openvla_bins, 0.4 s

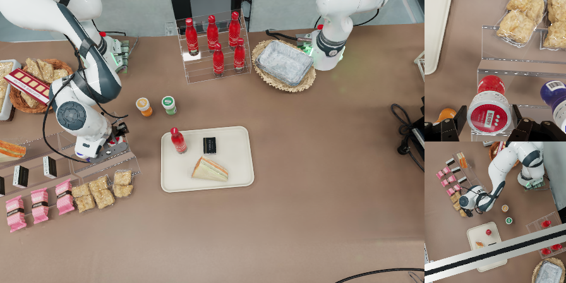R -367 -11 993, -6 16 99, -89 43 -13, 67. Camera 1054, -5 -38 -92

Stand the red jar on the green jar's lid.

127 120 108 128 128 128 43
